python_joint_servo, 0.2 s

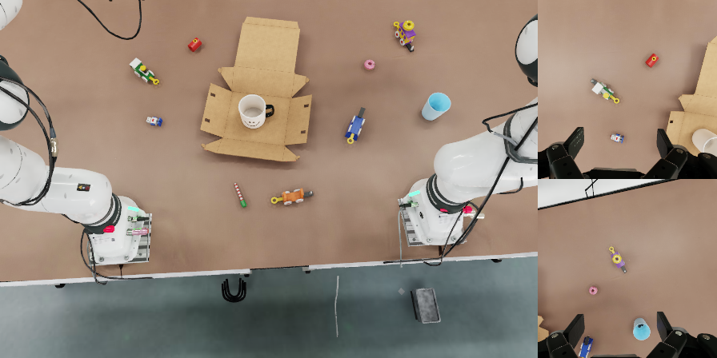R joints -6 3 1 -87 -1 93 7, 587 -575 483, 7 -4 -100, -18 -98 2, 88. L joints -9 -1 -7 -108 1 109 -13, 552 383 382, 7 -1 -100, -5 -100 0, 89. Camera -255 16 1139, 31 0 -95, -6 -100 -1
right.servo_j([-0.109, 0.055, 0.026, -1.513, -0.025, 1.631, 0.119])
right.gripper.move(0.088)
left.servo_j([-0.161, -0.025, -0.115, -1.876, 0.010, 1.908, -0.235])
left.gripper.move(0.089)

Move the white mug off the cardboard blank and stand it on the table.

right.gripper.move(0.089)
left.servo_j([-0.187, -0.081, -0.143, -1.978, 0.014, 1.958, -0.306])
